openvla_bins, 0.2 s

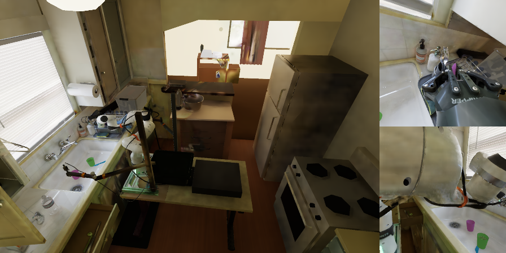R -1065 -72 2177, -60 1 80, 54 -73 41, 8. Camera 1427, 0 -82 -57

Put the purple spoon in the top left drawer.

131 107 109 128 128 127 1
